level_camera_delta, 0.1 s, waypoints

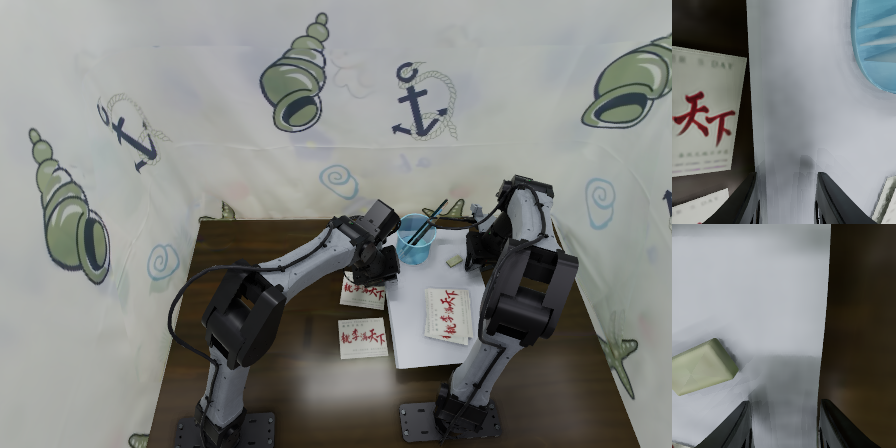R 307 818 433, -19 98 -7, 98 19 4, 34. L 103 825 405, 43 90 4, 90 -43 8, 28. Camera 910, -2 83 56, 100 2 0

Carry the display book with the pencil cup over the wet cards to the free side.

R537493511508496516500 L589465498502503489500
